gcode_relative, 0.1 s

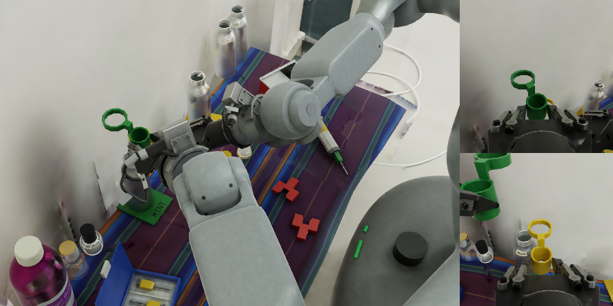R 589 80 155, 77 17 -61, 22 -98 1, 34. L 584 154 268, 73 -43 -53, -50 -86 0, 34. Camera 141 676 1068, 29 -55 -78, -89 -46 0

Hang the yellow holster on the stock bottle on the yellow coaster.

T1 G91 G1 X0.0 Y-15.1 Z1.1 A-0.2 B0.7 C-0.9 S0.0
T2 G91 G1 X0.0 Y0.0 Z0.0 A0.0 B0.0 C0.0 S0.0
